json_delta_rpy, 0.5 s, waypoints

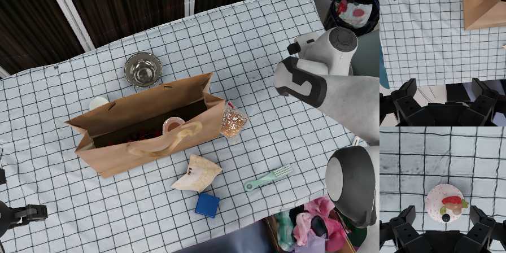R 606 -449 48, 13 0 -99, 8 -100 1, 85. L 356 342 362, 0 -1 -100, -2 -100 1, 85. Camera 252 10 1096, 27 -7 -96, -27 -96 0

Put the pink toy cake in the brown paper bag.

{"right": {"position": {"x": 10.7, "y": -3.2, "z": -21.7}, "rotation": {"roll": 0.2, "pitch": -0.3, "yaw": -0.4}}, "left": {"position": {"x": -0.1, "y": 0.2, "z": 0.0}}}
